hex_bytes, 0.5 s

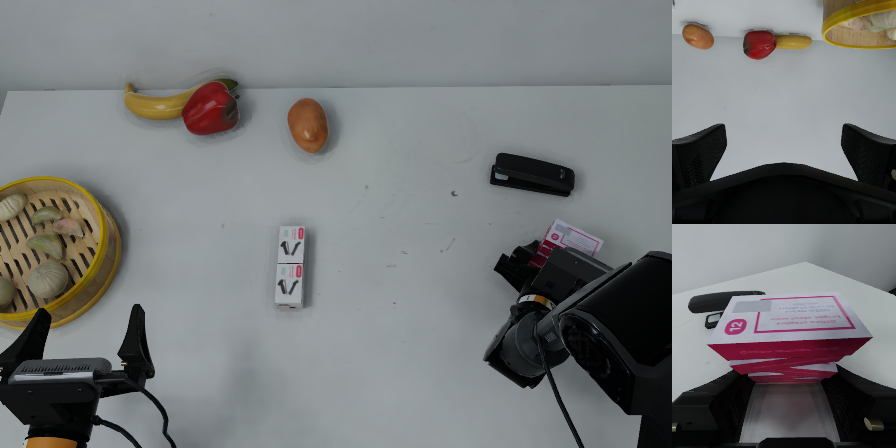R 288 813 319, 46 52 72, 84 1 -54, 70. L -293 634 188, -2 20 98, -100 3 -2, 100. Camera 830, -3 90 43, 100 3 0

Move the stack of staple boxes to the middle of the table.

8407FB7DC7FC7FF7F85AA800800800800800800000
